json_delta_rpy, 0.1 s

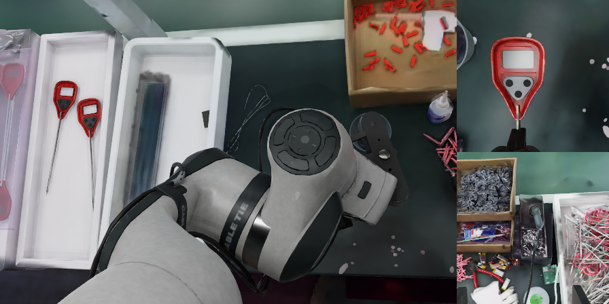R 353 -369 404, 49 0 -87, -3 -100 -2, 89. L 384 125 79, -1 0 -100, -95 -31 1, 3. Camera 261 51 985, 20 25 -95, 4 -97 -25

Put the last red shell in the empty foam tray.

{"left": {"position": {"x": 0.3, "y": 6.4, "z": 20.2}, "rotation": {"roll": 0.1, "pitch": -0.1, "yaw": 1.8}, "grip": 0.00}}
